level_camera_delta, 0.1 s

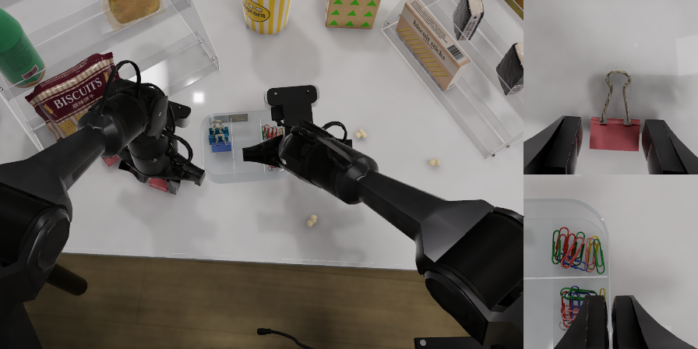R 50 806 354, -3 91 42, 100 -1 8, 2. L -166 834 313, -3 100 -8, 93 0 -36, 38. Camera 850, 0 93 36, 100 0 0

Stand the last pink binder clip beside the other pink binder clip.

R500500500500500500498 L502502504502500500495
